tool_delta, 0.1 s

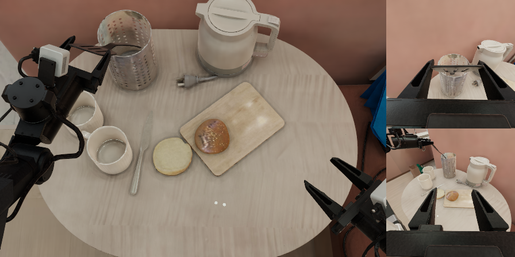R 218 693 169, -66 15 74, 75 7 66, 57. L -196 718 422, 37 11 92, 93 -2 -37, 74. Camera 1004, 0 94 34, 100 0 0

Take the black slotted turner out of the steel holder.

R505489499506502502499 L529485483494506502460
